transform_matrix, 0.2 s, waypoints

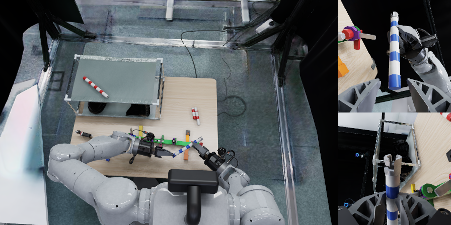R 291 -48 154, 67 72 -15, -4 -17 -98, 16. L 244 56 139, -14 -98 -16, -38 -9 92, 35. Camera -23 53 1304, 38 2 -92, 5 -100 0
right matrix: 0.738 -0.035 0.674 0.291 -0.669 -0.169 0.723 -0.048 0.089 -0.985 -0.149 0.154; gripper: 0.016
left matrix: 0.914 -0.379 -0.143 0.244 -0.192 -0.095 -0.977 0.056 0.357 0.920 -0.160 0.139; gripper: 0.035

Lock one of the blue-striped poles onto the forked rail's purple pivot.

right matrix: 0.741 -0.030 0.671 0.292 -0.665 -0.172 0.727 -0.047 0.094 -0.985 -0.148 0.155; gripper: 0.001
left matrix: 0.914 -0.384 -0.131 0.244 -0.185 -0.107 -0.977 0.047 0.361 0.917 -0.169 0.140
